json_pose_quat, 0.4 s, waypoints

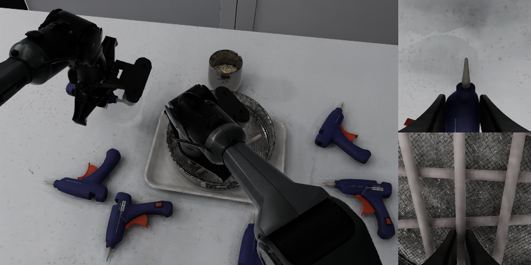R 423 28 27, 23 2 -97, -64 -75 -17, 6. L 483 218 94, 30 6 -95, -95 12 -29, 30. Camera 4 -47 718, 56 10 -82, 17 -98 0
{"right": {"position": [0.423, 0.028, 0.027], "rotation": [0.051, -0.929, 0.353, -0.104], "gripper": 0.006}, "left": {"position": [0.483, 0.218, 0.094], "rotation": [0.132, -0.657, 0.738, -0.079], "gripper": 0.030}}

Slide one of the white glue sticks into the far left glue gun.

{"right": {"position": [0.419, 0.023, 0.058], "rotation": [0.058, -0.929, 0.350, -0.107], "gripper": 0.000}, "left": {"position": [0.399, 0.198, 0.101], "rotation": [0.220, -0.431, 0.873, 0.064], "gripper": 0.000}}
